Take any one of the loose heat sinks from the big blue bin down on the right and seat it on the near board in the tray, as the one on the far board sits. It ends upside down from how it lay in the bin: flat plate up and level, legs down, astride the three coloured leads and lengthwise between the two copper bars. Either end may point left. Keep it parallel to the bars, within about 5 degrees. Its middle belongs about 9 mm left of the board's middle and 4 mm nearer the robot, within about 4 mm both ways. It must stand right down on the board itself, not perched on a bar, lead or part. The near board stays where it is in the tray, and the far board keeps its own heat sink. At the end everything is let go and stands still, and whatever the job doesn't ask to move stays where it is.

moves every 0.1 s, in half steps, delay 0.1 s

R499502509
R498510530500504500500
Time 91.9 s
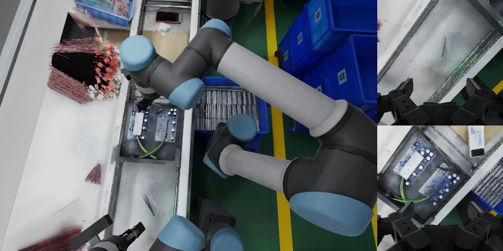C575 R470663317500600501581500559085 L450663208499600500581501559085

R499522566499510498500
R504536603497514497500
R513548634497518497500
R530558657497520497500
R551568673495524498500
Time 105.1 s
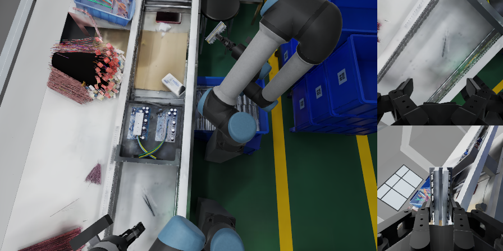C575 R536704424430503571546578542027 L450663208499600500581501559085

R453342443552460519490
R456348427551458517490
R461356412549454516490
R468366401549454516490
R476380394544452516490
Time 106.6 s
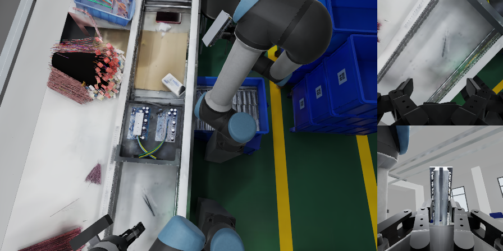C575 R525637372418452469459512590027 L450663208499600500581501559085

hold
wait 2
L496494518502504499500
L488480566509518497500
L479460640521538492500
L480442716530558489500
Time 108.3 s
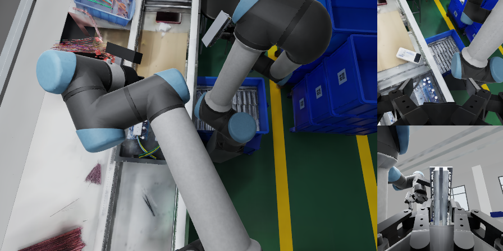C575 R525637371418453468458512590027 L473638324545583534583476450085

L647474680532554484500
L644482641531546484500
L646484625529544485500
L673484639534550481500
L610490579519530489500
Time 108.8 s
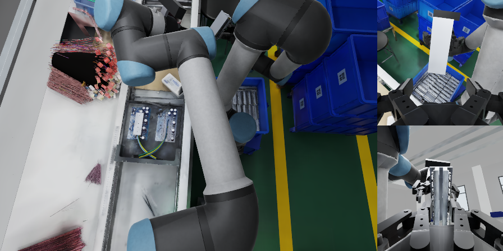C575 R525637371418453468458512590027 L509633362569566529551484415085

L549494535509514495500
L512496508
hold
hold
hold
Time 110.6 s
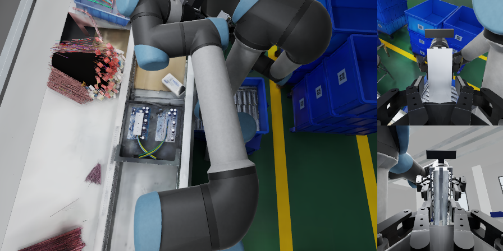C575 R525637371418453468458512590027 L519632369574562526541488410048

L502498499500500500494
L500500500501500502488
L500500500501500502494
L500500500500500500494
hold
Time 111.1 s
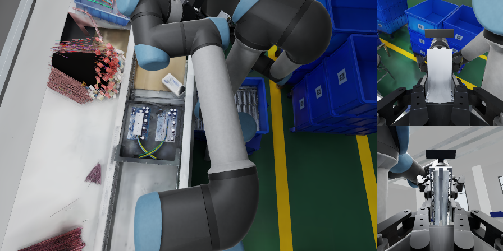C575 R525637371418453468458512590027 L519632369574562526541489410036

R500500500500500500540 L500500500500500500484
R500500500500500500540 L500500500500500500484
R503502501500500500540 L497498499500500500484
R504504500500500500540 L497496499
R504504500500500500535 L497498499
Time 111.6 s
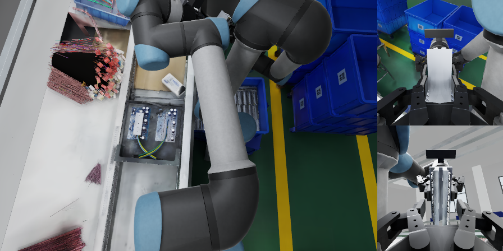C575 R525637371418453468458512590056 L519632369574562526541488410036

R503502501500500500523 L497496499
R503502501498500501511 L497496499
L498496501
L498496501
hold
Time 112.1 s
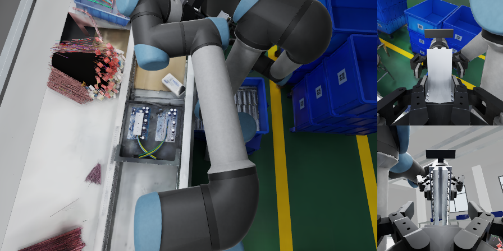C575 R525637371418453468458512590085 L519632369574562526541488410036

hold
L492512496497496503490
L477548485486488509490
L456598467472476517490
L432646444458464526490
L411676420451454535490
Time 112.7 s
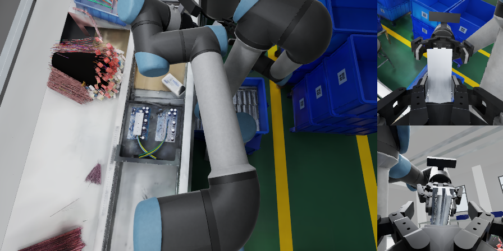C575 R525637372418453468458512590085 L514643365567570525551482416036

L394694392447444541490
L386698370446438545490
L381690350449436547490
L384670342456438548490
L391644342463444545490
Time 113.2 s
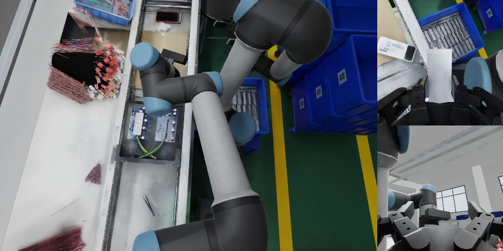C575 R525637371418452468458512590085 L489686338529595513588479458036

L409612357473452542490
L429580383480462533490
L455548425489476521490
L479522467495490510490
L495508491
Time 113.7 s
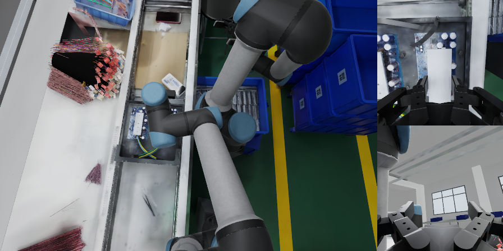C575 R525637371418452468458512590085 L473707312501600500599499490036

L499504498
L499502498
L499502498
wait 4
L501510497
L501518497
L501522497
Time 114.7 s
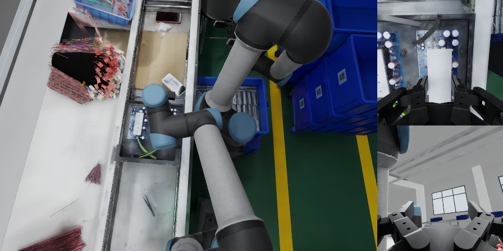C575 R525637371418452468458512590085 L472708311500600500599500490036

L500522500
L500522500
L500522500
L499520498
L499518498
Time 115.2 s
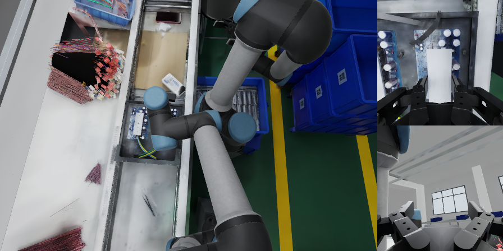C575 R525637371418452468458512590085 L472712311500600500599500490036

L501518497
L502516499
L500516500
L500514500
L499514498
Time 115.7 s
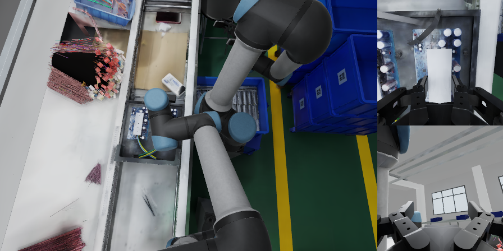C575 R525637371418452468458512590085 L472714311500600500599500490036

L501512497
L499512498
L500512500
L500512500
L501512497
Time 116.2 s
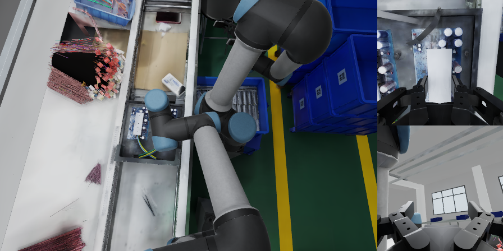C575 R525637371418452468458512590085 L472716311500600500599500490036

L501510497
L499512498
L500512500
L500512500
L502510499
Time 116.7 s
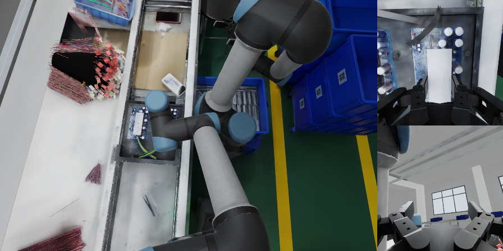C575 R525637371418452468458512590085 L472717311500600500599500490036

L499510498
L499510498
L499510498
L502508499
L502508499
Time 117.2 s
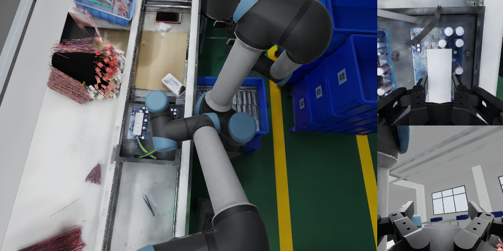C575 R525637371418452468458512590085 L472718311500600500599500490036

L502506499
L499506498
hold
hold
hold
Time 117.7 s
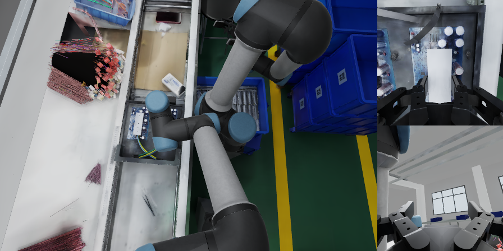C575 R525637371418452468458512590085 L472718311500600500599500490036

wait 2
L500500500500498500514
L500500500500498500512
L500500500500500500512
L500498500500500500505
L500492500
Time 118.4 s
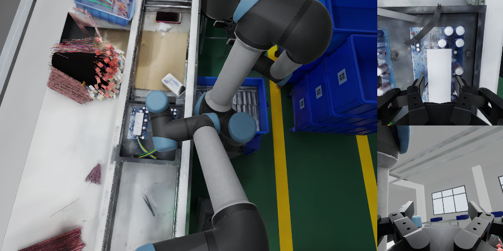C575 R525637371418452468458512590085 L472719311500600500600500490048

L500484500
L501474502
L500466504
L500462504
L500460504
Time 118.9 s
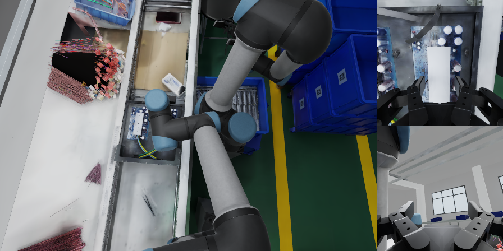C575 R525637371418452468458512590085 L472715310500600499600500491048

L500460504
L500460504
L500460504
L500460504
L500470504
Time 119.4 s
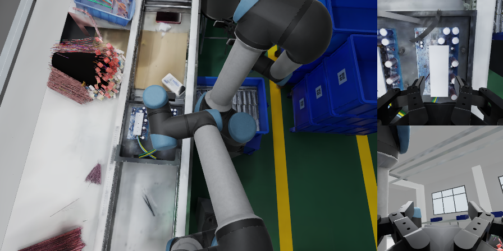C575 R525637371418452468458512590085 L472708310500600499600500491048

L500482504
L500490504
L500490504
L500490504
L500494504
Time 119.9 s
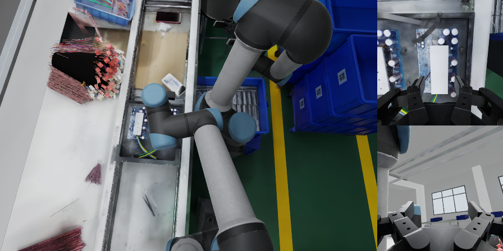C575 R525637371418452468458512590085 L472706310500600499600500491048

L499496503
hold
hold
hold
hold
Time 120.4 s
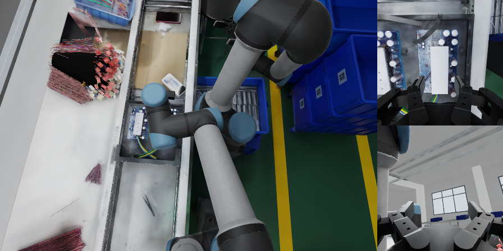C575 R525637371418452468458512590085 L472705311500600500600500491048

hold
hold
hold
hold
hold
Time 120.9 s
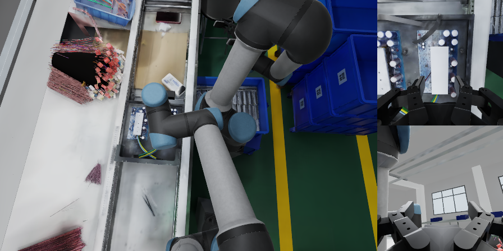C575 R525637371418452468458512590085 L472705311500600500600500491048

hold
hold
hold
hold
hold
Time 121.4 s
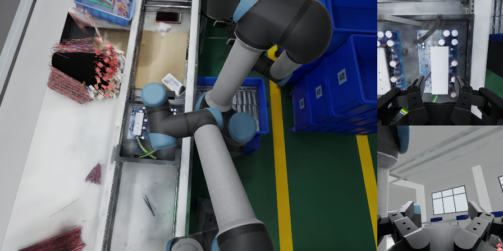C575 R525637371418452468458512590085 L472705311500600500600500491048

done
